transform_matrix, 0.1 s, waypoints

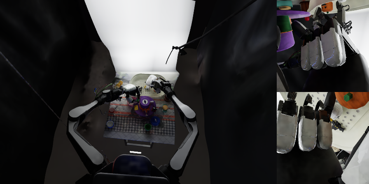R 616 -129 44, -15 -3 -99, -78 -61 14, 57, tips 34 113 73, 37 31 79, 22 74 7, 37 72 -7, 50 71 -23. L 481 13 90, -47 -73 -50, 84 -54 0, 19, tips 25 -93 77, 25 -47 78, 19 -76 9, 34 -74 0, 49 -77 -18. Camera -94 -8 1162, 52 1 -86, 4 -100 1
right matrix: 0.603 -0.783 -0.153 0.616 -0.794 -0.607 -0.026 -0.129 -0.073 0.137 -0.988 0.044; gripper: 0.057; thumb: 0.034 0.113 0.073; index: 0.037 0.031 0.079; middle: 0.022 0.074 0.007; ring: 0.037 0.072 -0.007; little: 0.050 0.071 -0.023
left matrix: 0.269 0.842 -0.468 0.481 0.421 -0.540 -0.729 0.013 -0.866 -0.001 -0.499 0.090; gripper: 0.019; thumb: 0.025 -0.093 0.077; index: 0.025 -0.047 0.078; middle: 0.019 -0.076 0.009; ring: 0.034 -0.074 0.000; little: 0.049 -0.077 -0.018

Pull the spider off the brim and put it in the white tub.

right matrix: 0.610 -0.778 -0.151 0.616 -0.789 -0.614 -0.022 -0.126 -0.076 0.133 -0.988 0.045; gripper: 0.064; index: 0.037 0.032 0.079
left matrix: 0.261 0.848 -0.461 0.479 0.429 -0.529 -0.732 0.012 -0.865 -0.007 -0.502 0.089; gripper: 0.000
